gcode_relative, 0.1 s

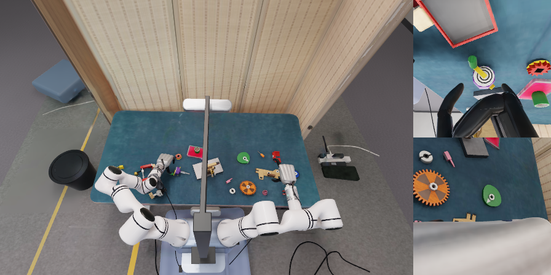R 337 -402 194, 48 58 -66, 84 -8 53, 105, tips -33 65 144, -39 158 146, -35 73 84, -48 74 69, -61 80 56. L 417 201 67, -13 -56 -82, 99 -16 -5, 62, tips 33 81 126, 52 136 140, 44 73 82, 57 75 69, 70 80 55. Camera -156 -2 1303, 54 -1 -84, -1 -100 1

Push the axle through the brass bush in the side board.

T2 G91 G1 X0.4 Y-1.5 Z-1.4 A0.4 B0.6 C-0.1 S59.6
